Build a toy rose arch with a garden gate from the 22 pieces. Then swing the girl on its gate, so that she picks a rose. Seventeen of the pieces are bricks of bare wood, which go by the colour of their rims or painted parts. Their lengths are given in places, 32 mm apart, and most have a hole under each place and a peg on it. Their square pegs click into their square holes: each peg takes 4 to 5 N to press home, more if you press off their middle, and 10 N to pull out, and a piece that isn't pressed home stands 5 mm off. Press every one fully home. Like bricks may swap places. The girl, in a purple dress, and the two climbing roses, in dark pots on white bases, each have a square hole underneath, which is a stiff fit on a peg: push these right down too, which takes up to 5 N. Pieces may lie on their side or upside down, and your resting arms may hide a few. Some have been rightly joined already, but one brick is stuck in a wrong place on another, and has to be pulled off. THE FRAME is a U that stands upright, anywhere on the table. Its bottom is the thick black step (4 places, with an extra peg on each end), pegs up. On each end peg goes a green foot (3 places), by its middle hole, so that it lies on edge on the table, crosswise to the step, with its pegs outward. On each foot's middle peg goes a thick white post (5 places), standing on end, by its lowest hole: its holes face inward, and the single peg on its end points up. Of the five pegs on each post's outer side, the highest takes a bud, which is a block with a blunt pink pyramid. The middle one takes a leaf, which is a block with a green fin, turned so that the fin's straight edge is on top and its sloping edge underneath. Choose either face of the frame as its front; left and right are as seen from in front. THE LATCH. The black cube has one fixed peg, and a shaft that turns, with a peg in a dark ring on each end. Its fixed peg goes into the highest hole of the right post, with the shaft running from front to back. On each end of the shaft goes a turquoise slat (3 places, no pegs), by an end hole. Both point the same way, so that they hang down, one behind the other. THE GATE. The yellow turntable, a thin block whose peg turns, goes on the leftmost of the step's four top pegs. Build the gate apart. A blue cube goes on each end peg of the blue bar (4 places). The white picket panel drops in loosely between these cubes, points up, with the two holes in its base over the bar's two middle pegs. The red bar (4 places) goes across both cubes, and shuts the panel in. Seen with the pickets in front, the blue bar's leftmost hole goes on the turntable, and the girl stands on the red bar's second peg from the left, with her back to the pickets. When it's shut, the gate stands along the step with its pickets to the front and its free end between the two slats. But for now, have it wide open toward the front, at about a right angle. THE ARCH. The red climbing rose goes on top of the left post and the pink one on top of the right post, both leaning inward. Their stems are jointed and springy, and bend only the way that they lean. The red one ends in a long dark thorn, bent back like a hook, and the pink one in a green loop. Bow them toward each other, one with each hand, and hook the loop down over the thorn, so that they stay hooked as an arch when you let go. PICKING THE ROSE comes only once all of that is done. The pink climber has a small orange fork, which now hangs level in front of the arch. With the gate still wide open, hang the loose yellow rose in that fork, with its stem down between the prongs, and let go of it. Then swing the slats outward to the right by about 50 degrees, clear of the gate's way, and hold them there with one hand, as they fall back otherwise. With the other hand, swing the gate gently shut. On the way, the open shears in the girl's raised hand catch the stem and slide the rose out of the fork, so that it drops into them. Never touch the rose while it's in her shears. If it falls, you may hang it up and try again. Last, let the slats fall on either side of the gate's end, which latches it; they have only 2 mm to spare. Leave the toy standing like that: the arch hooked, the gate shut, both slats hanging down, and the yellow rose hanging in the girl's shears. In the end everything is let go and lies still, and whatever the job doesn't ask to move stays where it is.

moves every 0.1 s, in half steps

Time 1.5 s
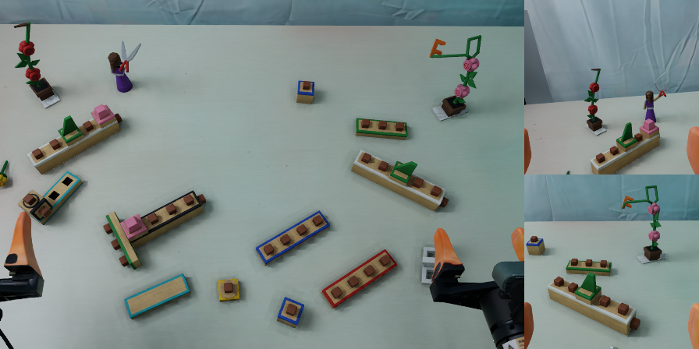C561 R573635308499527596600501501100 L420619305491501600599510508100

R480478502492490500500 L488488502489494498500
R462454503483478497500 L476476504478488494500
R460450504485478497500 L476474504478488494500
R454446505483474495500 L474472505474486493500
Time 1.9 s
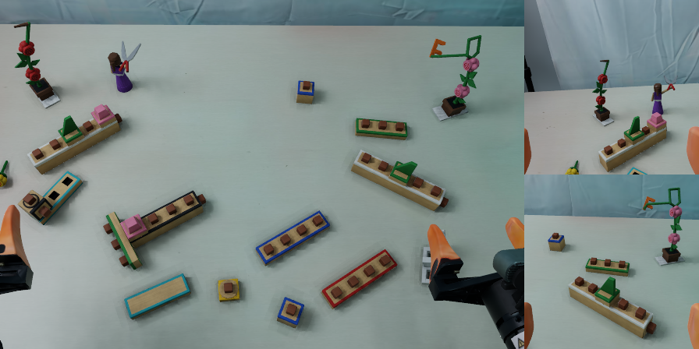C561 R568628309490533594599501511100 L418615306487510599599509513100

R448448506478472494500 L473474507470484491500
R456456506481476496500 L477478506474486493500
R452454507483474495500 L479476508474488491500
R444454507480472494500 L479476508471488489500
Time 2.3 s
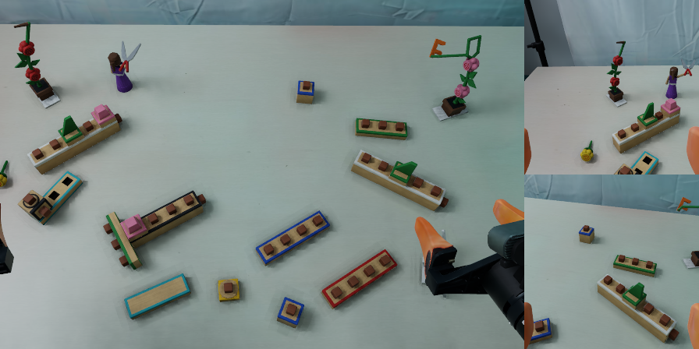C561 R560621309478543587597500525100 L414611307480525595598508519100

R451460507482476493500 L483480507476490490500
R446460506482474491500 L483478509473490487500
R438458508482472491500 L484478511469488486500
R446464506484476491500 L485480509475490486500
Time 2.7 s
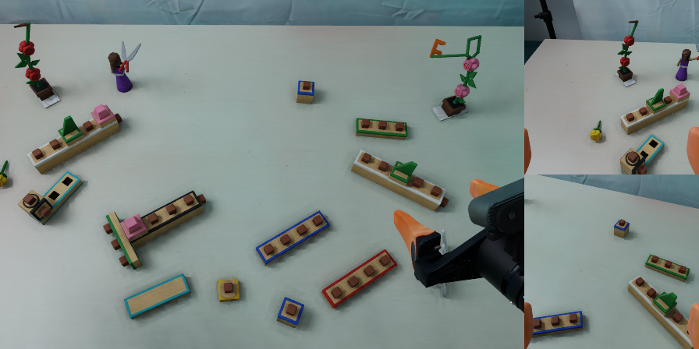C561 R551613310466552578592500540100 L411607308476541588597507523100

R442466505484474491500 L487482509475490486500
R436466504482472489500 L488482510471492485500
R444470505486476488500 L492484512473494487500
R437472500486474488500 L494484513473496487500
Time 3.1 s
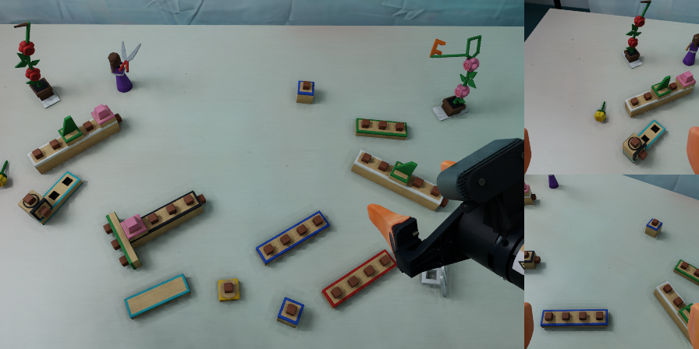C561 R541608310458560568585499553100 L409604310475555580596504528100

R429472499484472489500 L495484515471496485500
R439476499486476488500 L494486513475496486500
R434478496488476488500 L494486513473496485500
R433482492488474488500 L496486513473498485500
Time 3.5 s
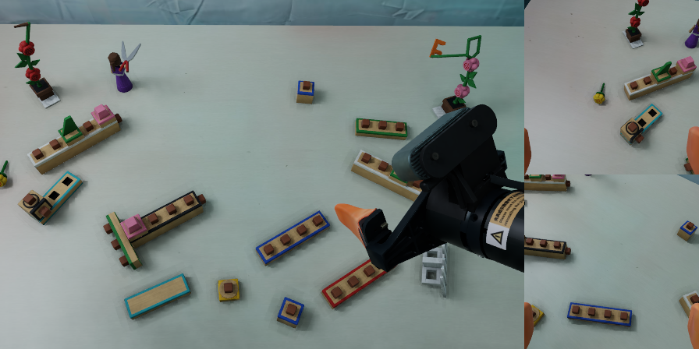C561 R530603309453568556576499565100 L407602312477568570595501530100

R435484492488476488500 L496486513475498486500
R458490496492484491500 L500492508484500491500
R464494495493486493500 L501498506491500494500
R464496493493486493500
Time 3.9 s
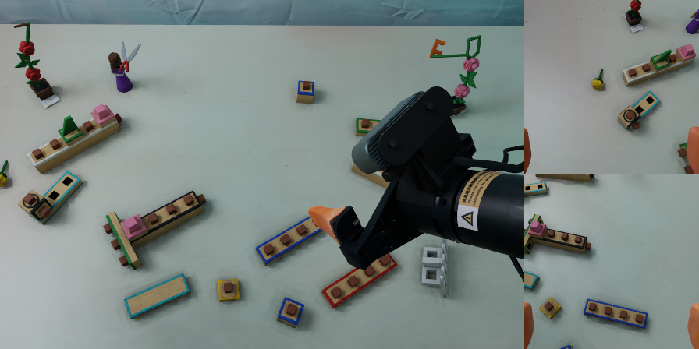C561 R523602308451573549570499572100 L407601313480575563595499531100

R462494493493486493500 L501500504
R466496492495488495500
R472496493495490495500 L501498504
R477498494495492495500 L501498504
